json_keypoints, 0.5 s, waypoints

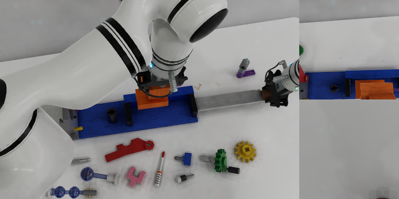R 459 -303 39, 26 -1 -97, -97 0 -26, 26. L 425 -12 219, 25 0 -97, 1 -100 0, 44. Camera 110 55 785, 45 -7 -89, -15 -99 0
{"right": {"points": [427.9, -301.9, 154.5, 481.3, -302.5, 44.6, 436.5, -302.7, 32.6]}, "left": {"points": [395.4, -12.8, 335.0, 425.7, -44.3, 218.8, 425.2, 19.7, 218.9]}}

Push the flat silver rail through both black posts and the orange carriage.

{"right": {"points": [428.3, -286.6, 154.1, 468.9, -286.6, 40.7, 449.5, -286.7, 35.5]}, "left": {"points": [395.3, -12.7, 335.0, 425.5, -22.4, 218.8, 425.3, -2.4, 218.8]}}
